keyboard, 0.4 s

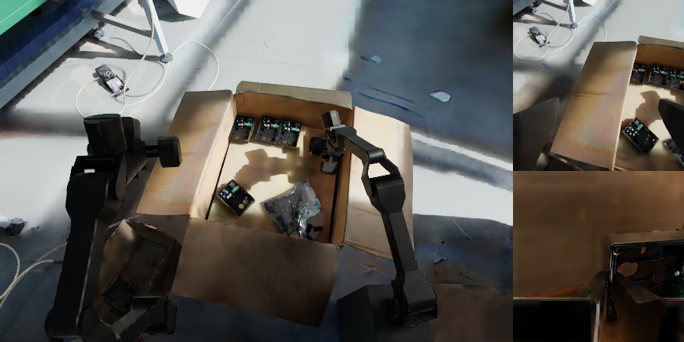R 267 1003 629, 10 94 34, 23 -35 91, 4. L -266 580 394, -2 62 79, 100 -2 4, 86. Camera 1061, -2 88 48, 100 2 0

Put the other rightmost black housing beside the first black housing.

R> a81 r26 s43 k3 q19 l4 x4
